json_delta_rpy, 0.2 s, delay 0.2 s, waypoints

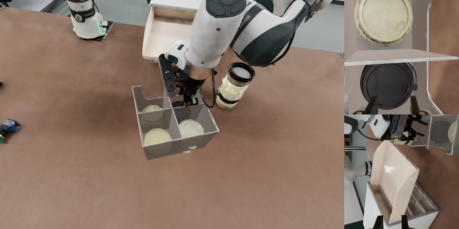R 541 -308 420, -45 74 -50, 25 -43 -87, 24. L 529 50 123, -22 -8 -97, -92 -32 24, 41. Camera 932 5 567, -59 2 -81, -9 99 9

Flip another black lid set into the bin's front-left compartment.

{"right": {"position": {"x": -0.1, "y": 0.5, "z": 0.2}, "rotation": {"roll": 0.1, "pitch": -0.2, "yaw": 0.2}}, "left": {"position": {"x": 6.0, "y": 10.1, "z": 69.0}, "rotation": {"roll": 0.5, "pitch": 0.3, "yaw": 0.2}}}
